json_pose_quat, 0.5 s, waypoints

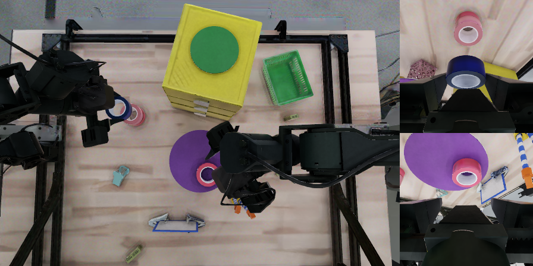R -50 -48 195, -29 52 -80, -87 -49 -1, 78. L 108 201 157, 8 -49 -87, 99 17 0, 57. Camera 1 3 699, 8 -2 -100, 0 -100 2
{"right": {"position": [-0.050, -0.048, 0.195], "rotation": [0.163, -0.821, 0.477, 0.269], "gripper": 0.078}, "left": {"position": [0.108, 0.201, 0.157], "rotation": [0.196, 0.624, 0.738, -0.168], "gripper": 0.057}}

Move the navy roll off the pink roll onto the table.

{"right": {"gripper": 0.079}, "left": {"position": [0.045, 0.157, 0.080], "rotation": [0.190, 0.624, 0.739, -0.168], "gripper": 0.045}}
